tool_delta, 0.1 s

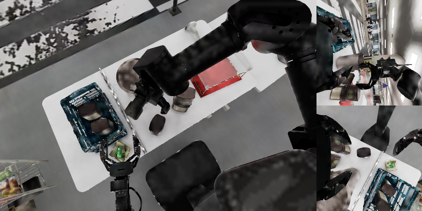R -29 724 221, 0 100 -9, -85 5 52, 97. L -156 675 93, -13 4 99, 99 10 12, 97. Camera 956, 0 95 30, 100 0 0

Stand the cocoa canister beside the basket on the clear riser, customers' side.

R514480528499496493500 L495480502499495502500
